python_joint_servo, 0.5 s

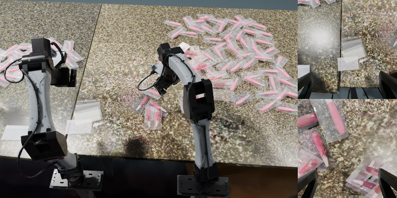R joints 21 125 114 -73 2 -26, 422 -106 107, 10 1 -99, 72 -69 6, 90. L joints 14 78 98 -84 5 11, 278 312 305, 46 1 -89, 2 -100 0, 98. Camera -357 -56 1102, 58 3 -81, 5 -100 0
right.servo_j([0.364, 2.189, 1.992, -1.274, 0.026, -0.452])
right.gripper.move(0.090)
left.servo_j([0.240, 1.362, 1.716, -1.460, 0.094, 0.194])
left.gripper.move(0.098)

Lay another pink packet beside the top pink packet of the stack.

right.servo_j([0.470, 2.339, 2.268, -1.349, 0.002, -0.567])
